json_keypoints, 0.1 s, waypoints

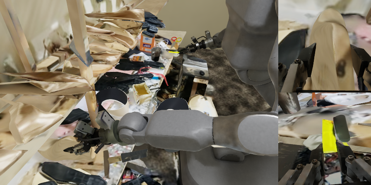R 174 -616 6, 92 10 -37, 10 -99 0, 24. L 651 321 62, 87 -3 -50, -4 -100 0, 49. Camera 336 723 680, 8 -77 -63, -99 -11 1
{"right": {"points": [63.6, -627.3, 50.7, 172.0, -593.8, 5.8, 176.6, -637.3, 5.7]}, "left": {"points": [547.0, 324.5, 121.7, 649.6, 286.3, 61.8, 652.1, 355.0, 61.7]}}

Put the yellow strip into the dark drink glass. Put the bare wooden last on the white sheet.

{"right": {"points": [61.8, -627.4, 55.3, 171.2, -606.0, 9.9, 173.3, -625.9, 9.8]}, "left": {"points": [547.7, 324.6, 124.9, 651.0, 308.4, 64.5, 651.8, 334.4, 64.5]}}
